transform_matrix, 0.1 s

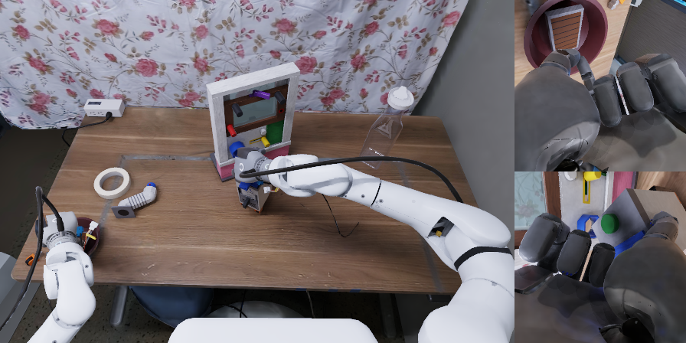R 563 9 182, 58 -30 -76, -48 -88 -2, 69, tips -48 -130 235, -47 -217 236, -13 -144 135, 8 -147 132, 29 -154 129. L 381 519 102, -1 36 -93, 68 69 26, 0, tips -51 162 218, -53 167 220, -25 147 126, -5 153 128, 13 161 121. Camera -9 17 968, 59 -1 -81, 1 -100 2
right matrix: 0.660 -0.477 0.581 0.563 -0.369 -0.879 -0.302 0.009 0.654 -0.016 -0.756 0.182; gripper: 0.069; thumb: -0.048 -0.130 0.235; index: -0.047 -0.217 0.236; middle: -0.013 -0.144 0.135; ring: 0.008 -0.147 0.132; little: 0.029 -0.154 0.129
left matrix: -0.733 0.680 -0.014 0.381 0.630 0.687 0.362 0.519 0.255 0.256 -0.932 0.102; gripper: 0.000; thumb: -0.051 0.162 0.218; index: -0.053 0.167 0.220; middle: -0.025 0.147 0.126; ring: -0.005 0.153 0.128; little: 0.013 0.161 0.121

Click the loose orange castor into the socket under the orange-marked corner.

right matrix: 0.663 -0.475 0.578 0.562 -0.366 -0.880 -0.304 0.008 0.653 -0.010 -0.757 0.180; gripper: 0.027; thumb: -0.049 -0.129 0.235; index: -0.047 -0.216 0.236; middle: -0.013 -0.144 0.134
left matrix: -0.751 0.660 -0.031 0.377 0.615 0.716 0.330 0.543 0.241 0.229 -0.943 0.099; thumb: -0.051 0.161 0.218; index: -0.053 0.167 0.219
